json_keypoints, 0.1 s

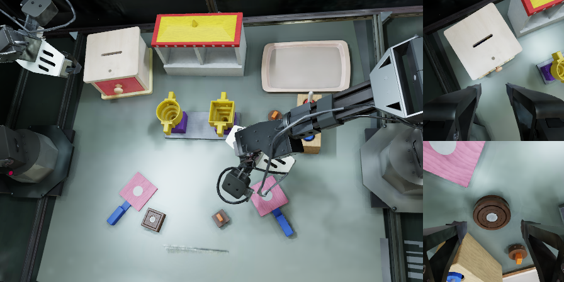R 26 -160 38, 21 -12 -97, 53 85 1, 63. L 164 276 231, 39 -19 -90, -43 -90 0, 32. Camera -241 -192 854, 33 20 -92, 7 -98 -18
{"right": {"points": [0.2, -145.4, 154.2, 3.9, -195.1, 37.5, 47.9, -125.0, 38.3]}, "left": {"points": [116.9, 297.9, 339.0, 152.6, 251.9, 230.9, 175.0, 299.1, 230.8]}}

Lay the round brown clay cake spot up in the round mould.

{"right": {"points": [0.1, -145.6, 144.5, 3.6, -195.2, 27.6, 48.0, -124.9, 28.7]}, "left": {"points": [116.8, 298.1, 339.2, 152.5, 251.9, 231.1, 174.9, 299.3, 231.0]}}
